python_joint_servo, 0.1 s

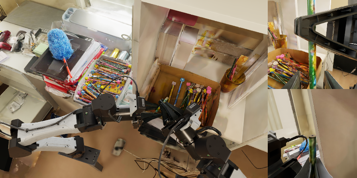R joints 66 51 58 6 13 8, 168 -34 460, 60 77 22, 80 -57 -18, 6. L joints -59 59 58 2 12 -1, 165 -23 402, 34 -94 2, -94 -34 1, 29. Camera -97 -2 962, 50 13 -86, 28 -96 2
right.servo_j([1.144, 0.885, 1.006, 0.105, 0.225, 0.137])
right.gripper.move(0.006)
left.servo_j([-1.023, 1.031, 1.019, 0.040, 0.203, -0.017])
left.gripper.move(0.029)

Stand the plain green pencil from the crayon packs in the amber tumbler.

right.servo_j([1.147, 0.881, 1.018, 0.099, 0.234, 0.138])
right.gripper.move(0.000)
left.servo_j([-1.019, 1.002, 1.001, 0.020, 0.192, -0.012])
left.gripper.move(0.030)
